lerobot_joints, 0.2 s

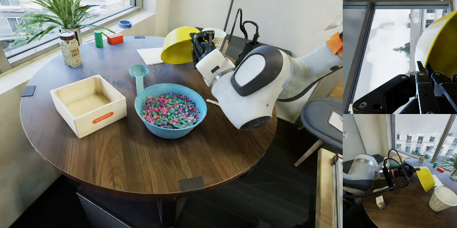R joints 21 11 -12 -134 -131 106 64, 666 -76 142, 77 -62 16, 13 -10 -99, 5. Camera 419 517 386, 33 -67 -67, -85 -51 10
{"j1.pos": 20.8, "j2.pos": 11.1, "j3.pos": -12.0, "j4.pos": -133.5, "j5.pos": -130.6, "j6.pos": 105.9, "j7.pos": 63.7, "grip.pos": 5}

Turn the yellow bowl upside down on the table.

{"j1.pos": 20.9, "j2.pos": 6.1, "j3.pos": -11.9, "j4.pos": -134.9, "j5.pos": -126.3, "j6.pos": 114.3, "j7.pos": 58.8, "grip.pos": 34}
